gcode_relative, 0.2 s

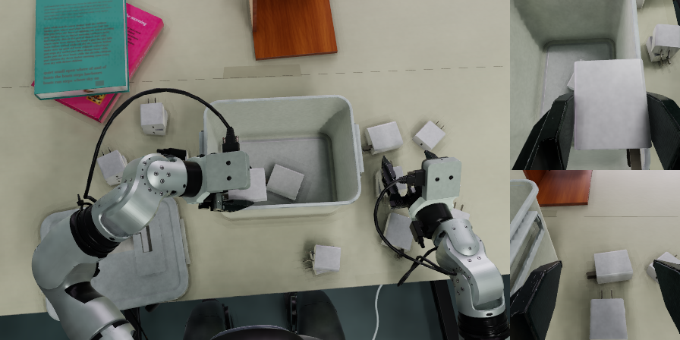R 309 -249 135, 92 12 -38, 10 -99 -7, 68. L 269 10 171, 6 -72 -69, -100 0 -8, 48. Camera 78 7 918, 28 -1 -96, -5 -100 0

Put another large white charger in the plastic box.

T1 G91 G1 X-18.4 Y-5.8 Z-15.1 A-0.5 B0.4 C-4.3 S68.2
T2 G91 G1 X15.2 Y-6.7 Z-12.3 A1.9 B-0.1 C2.8 S34.1
